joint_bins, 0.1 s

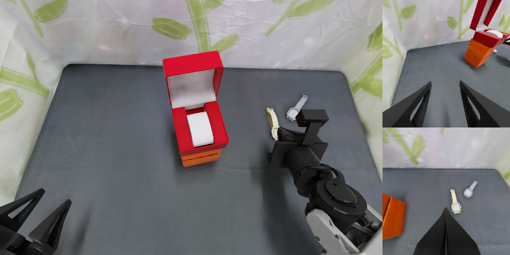R joints 7 -31 20 108 -44 -29 -33, 555 -243 109, 83 -3 -56, -4 -100 0, 0. L joints -34 50 -9 -126 38 11 -11, 412 233 169, 85 -35 -40, -38 -93 0, 57. Torso joints -240. Base. Camera 389 -18 552, 38 -2 -92, -3 -100 1

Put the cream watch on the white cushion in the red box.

128 127 128 127 128 130 132 113 128 128 128 128 128 128 128 164 128 128 128 128
